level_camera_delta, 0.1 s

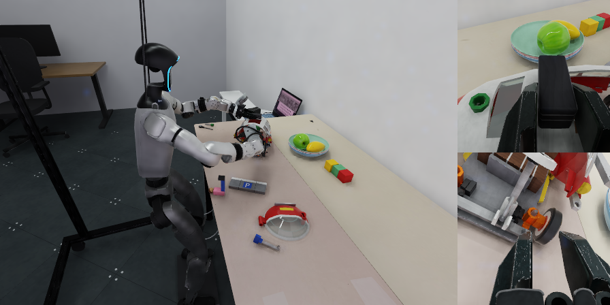R 134 508 867, 22 50 84, 90 -44 2, 20. L 131 444 1052, 93 25 -25, -26 1 -96, 24. Camera 587, 0 53 85, 100 0 0

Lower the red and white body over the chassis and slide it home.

R480523488491494505480 L500500500500500500476
